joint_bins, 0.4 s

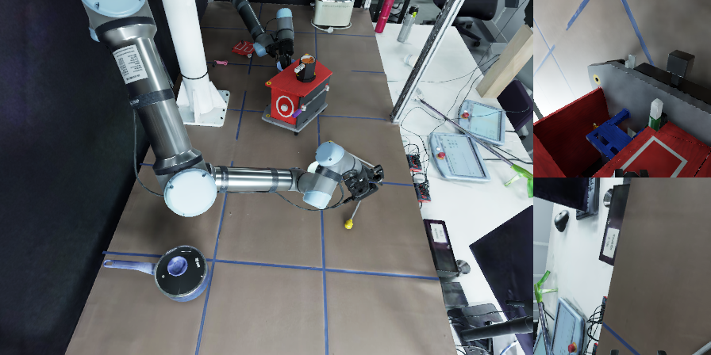R joints 64 -70 67 -21 103 129, 764 -531 162, 70 16 -70, -67 -19 -71, 35. L joints -34 -116 -84 -173 -115 110, 430 74 161, 13 -82 -56, 44 55 -71, 16. Camera 404 -1125 1024, -3 57 -82, 100 7 1

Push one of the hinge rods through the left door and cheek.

129 131 115 138 131 74 102 128 128 128 128 128 128 0
